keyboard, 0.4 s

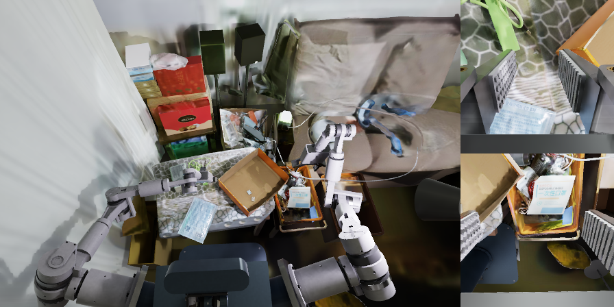R 346 1079 484, -3 100 -3, 100 3 5, 81. L -115 1213 483, 15 95 26, 99 -15 -4, 37. Camera 1331, 0 88 47, 100 0 0

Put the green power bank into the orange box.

L> a18 f52 w20 i7 q16 j7 z2
